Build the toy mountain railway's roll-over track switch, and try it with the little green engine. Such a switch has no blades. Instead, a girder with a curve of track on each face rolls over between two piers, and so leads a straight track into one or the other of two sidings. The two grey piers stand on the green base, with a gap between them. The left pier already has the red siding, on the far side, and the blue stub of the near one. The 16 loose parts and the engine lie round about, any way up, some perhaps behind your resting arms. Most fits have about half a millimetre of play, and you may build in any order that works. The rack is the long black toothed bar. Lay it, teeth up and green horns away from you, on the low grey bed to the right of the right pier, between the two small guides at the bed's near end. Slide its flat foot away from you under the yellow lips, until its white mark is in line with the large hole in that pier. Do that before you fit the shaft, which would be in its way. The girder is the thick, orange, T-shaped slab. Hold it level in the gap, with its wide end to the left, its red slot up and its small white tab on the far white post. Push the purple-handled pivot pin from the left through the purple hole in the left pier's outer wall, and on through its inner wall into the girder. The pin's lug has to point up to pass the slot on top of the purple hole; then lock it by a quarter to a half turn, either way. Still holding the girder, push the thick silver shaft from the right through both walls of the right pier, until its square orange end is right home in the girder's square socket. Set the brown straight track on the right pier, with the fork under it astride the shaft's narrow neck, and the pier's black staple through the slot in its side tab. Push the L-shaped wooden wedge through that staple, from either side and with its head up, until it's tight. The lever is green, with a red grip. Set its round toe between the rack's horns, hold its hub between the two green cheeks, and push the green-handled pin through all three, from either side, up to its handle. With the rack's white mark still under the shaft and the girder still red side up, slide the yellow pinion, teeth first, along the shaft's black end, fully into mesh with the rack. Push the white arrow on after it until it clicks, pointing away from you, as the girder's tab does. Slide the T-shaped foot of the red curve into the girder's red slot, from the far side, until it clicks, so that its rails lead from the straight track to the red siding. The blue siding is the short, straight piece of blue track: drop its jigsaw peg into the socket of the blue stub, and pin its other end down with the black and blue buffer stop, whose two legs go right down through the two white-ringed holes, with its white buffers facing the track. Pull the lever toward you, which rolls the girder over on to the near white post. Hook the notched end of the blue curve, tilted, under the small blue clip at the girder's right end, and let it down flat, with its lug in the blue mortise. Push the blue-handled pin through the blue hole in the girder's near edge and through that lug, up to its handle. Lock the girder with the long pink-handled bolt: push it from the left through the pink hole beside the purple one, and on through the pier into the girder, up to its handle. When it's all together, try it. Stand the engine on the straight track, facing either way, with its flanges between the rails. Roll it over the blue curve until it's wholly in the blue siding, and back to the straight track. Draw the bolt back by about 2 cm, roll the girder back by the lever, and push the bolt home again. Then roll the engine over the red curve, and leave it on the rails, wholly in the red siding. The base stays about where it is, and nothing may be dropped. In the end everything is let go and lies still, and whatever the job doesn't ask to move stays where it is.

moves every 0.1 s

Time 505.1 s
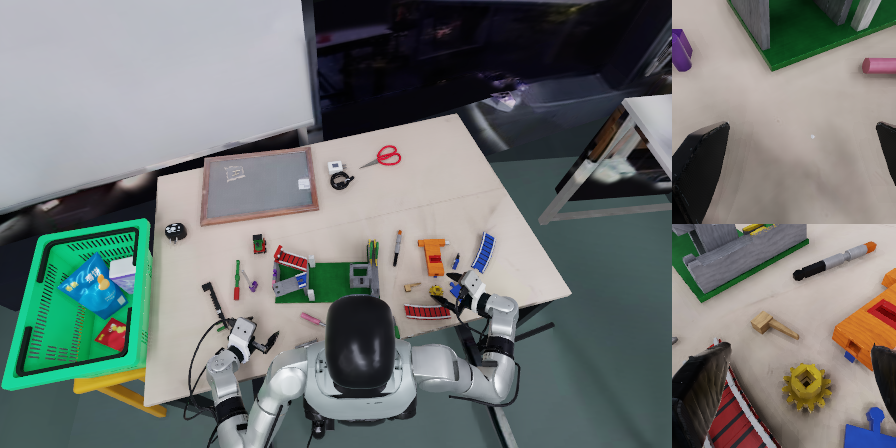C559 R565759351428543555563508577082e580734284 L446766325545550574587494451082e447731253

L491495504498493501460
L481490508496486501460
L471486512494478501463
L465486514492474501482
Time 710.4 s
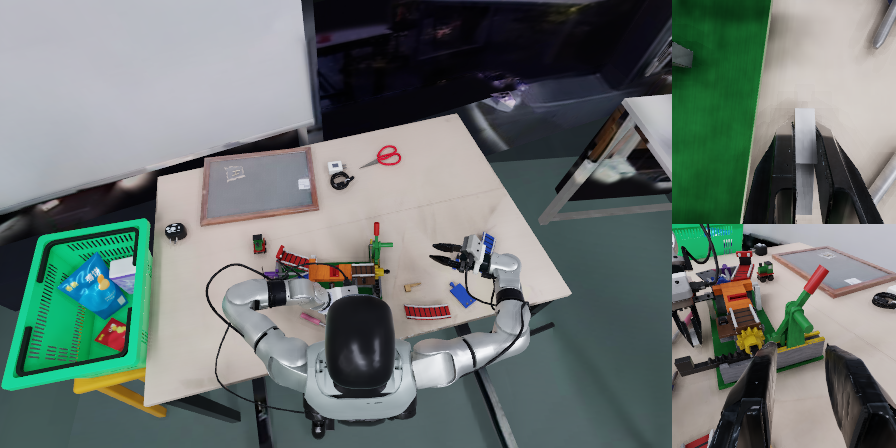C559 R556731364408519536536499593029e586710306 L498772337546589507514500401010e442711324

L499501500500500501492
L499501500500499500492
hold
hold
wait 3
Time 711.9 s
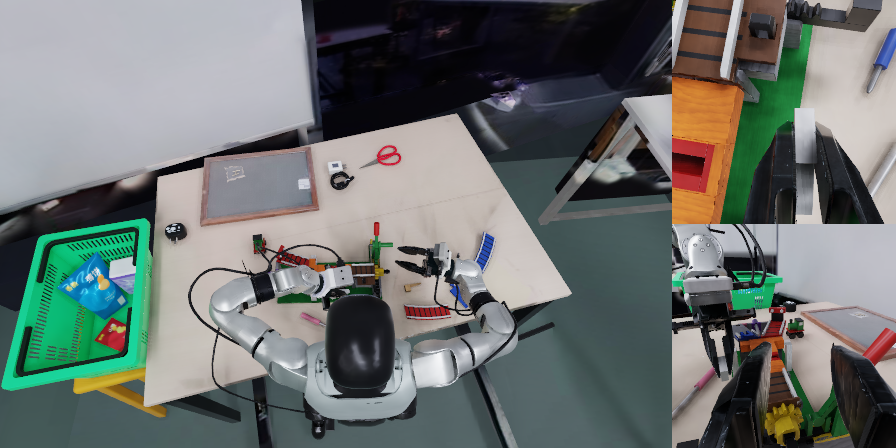C559 R531729360405487528528497596035e583720307 L500754345564576510515501401010e437704320

R446481491521525519500 L522437540511500464492
R457483490517528514500 L519438537512497462492
R463485489514526511500 L518437534513495461492
R473488490509520507500 L514440528512491461492
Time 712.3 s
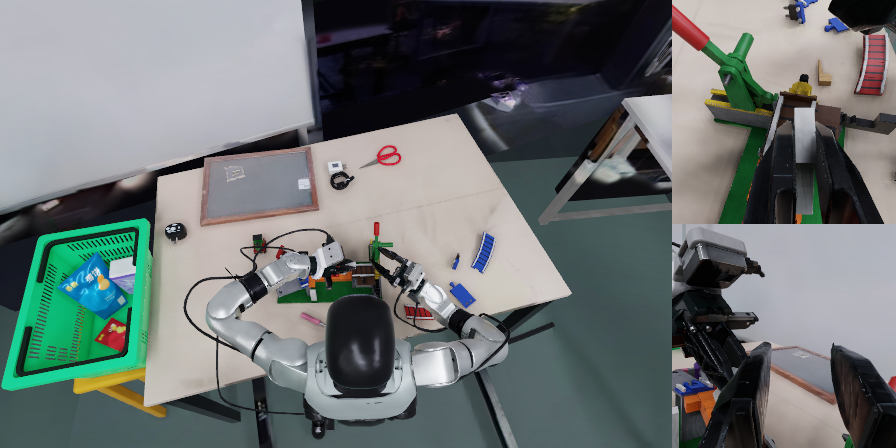C559 R517726359423467555561488578035e580729304 L506738357588542522523503403010e435708317

R479491491507515505500 L512442524512489461492e499524495
R487493494504508503500e493513494 L508446519512486462492e500528494
R491495494502502502500 L505446516513483463492
R495495495 L501449510514480466492
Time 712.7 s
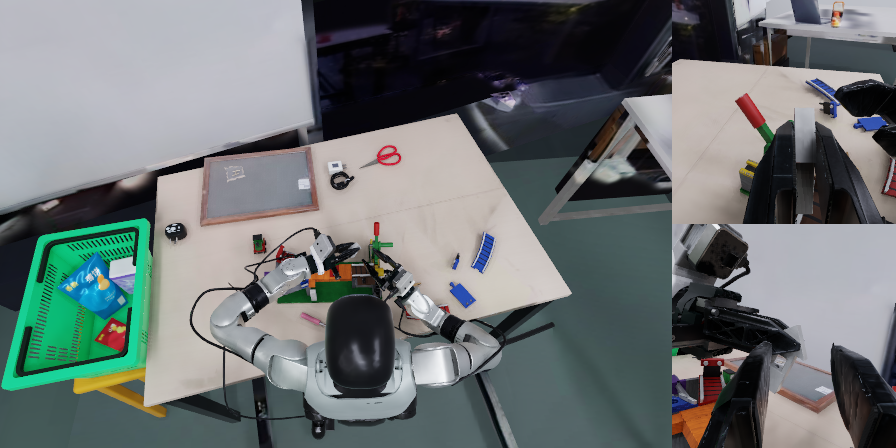C559 R514725359430463562570486570035e578733303 L509726364590501544544498410010e435718314

R495495495 L500454503514479468492
R495496495 L497462498514479473492
R495496495 L496467494513479477492
R496497496 L495475492511484483492
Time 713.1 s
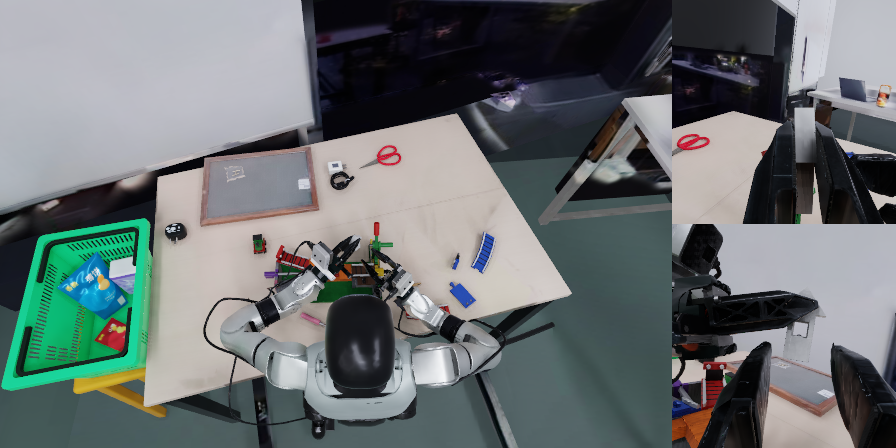C559 R514724358430462561569486571035e578733303 L509718365570472565565490425010e438728312

R498499497 L496480490510488488492
L497485493507494493492
L500487493505499496492
L501490495504501498492
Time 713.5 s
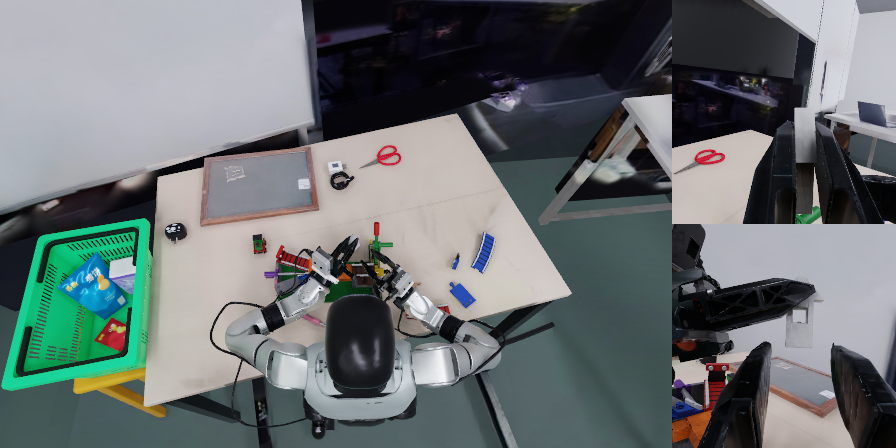C559 R513724358430462561569487571035e578733302 L508716365562464570571489431010e440732311

L502491495504501498492
L502491495503501498492
L502492496503502498492
L502493496502502499492
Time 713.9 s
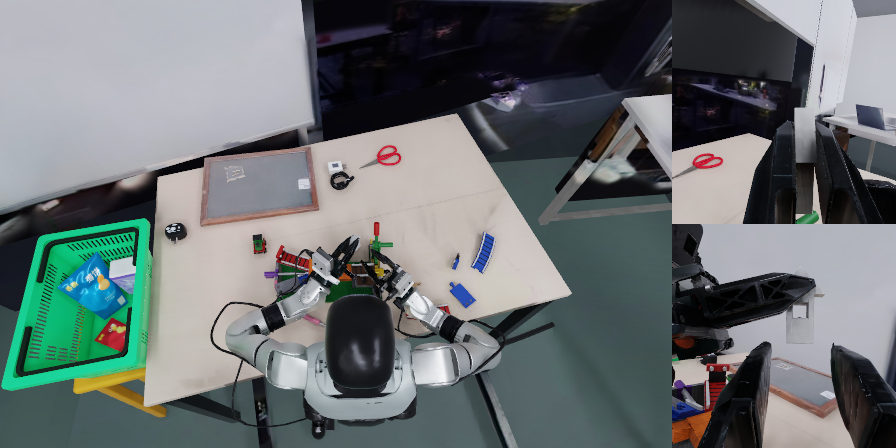C559 R513724357430462561569487571035e578733302 L508715364562462569571489430010e440732311

L501495498
L500497499
hold
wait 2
R495497505
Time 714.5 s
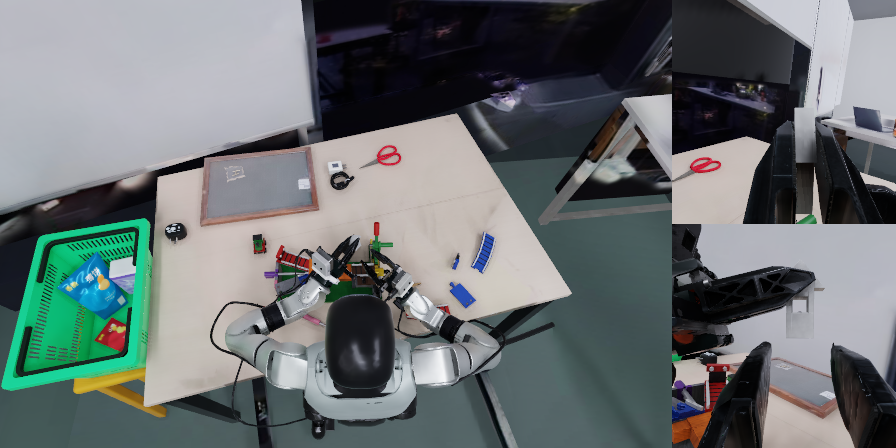C559 R513724357430462561569487571035e578733302 L508714363562461568570490430010e440732311

R491495509
R490495511499501499500
R492496510
R494497509
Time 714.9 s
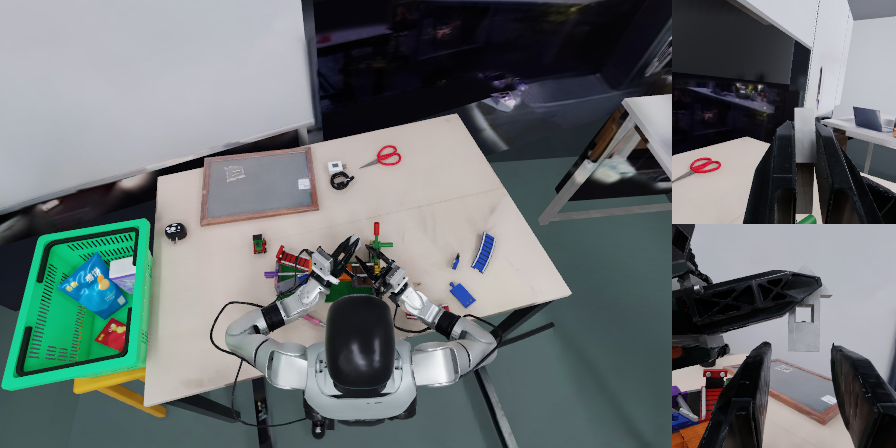C559 R510722360430462560569486571035e576734305 L508714363562461568570490430010e440731311

R494496507
R496497507
R496497507
R496497507
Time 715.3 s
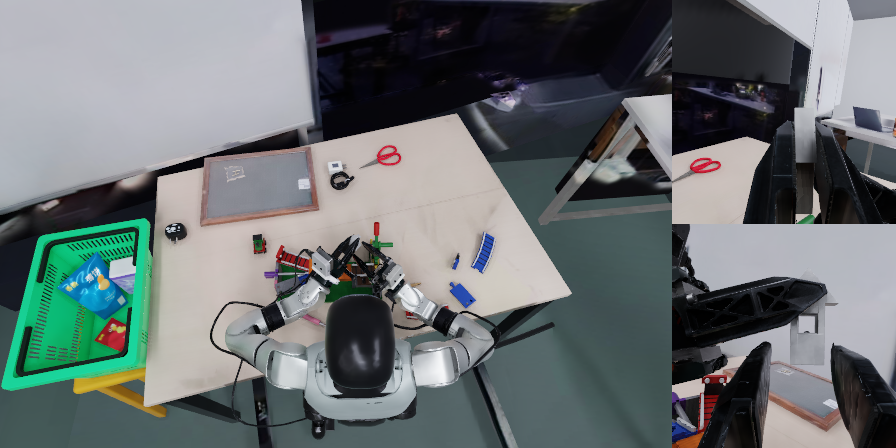C559 R508721361430462560568486572035e575734307 L508714363562461568570490430010e440731311

R497498506
R498499506
R500500505
R501500504
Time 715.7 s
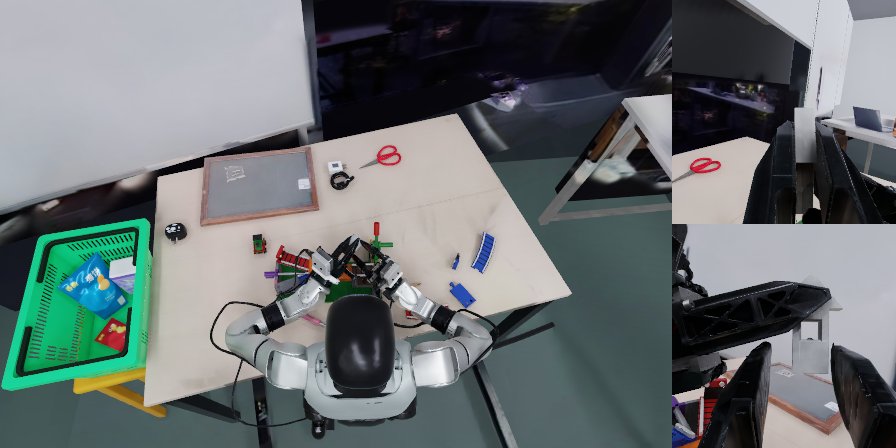C559 R507720362430462560568487572035e574734308 L508714363562461568570490430010e440731311

R502501504
R502501504
R502501504499502500464
R501500503500501500464
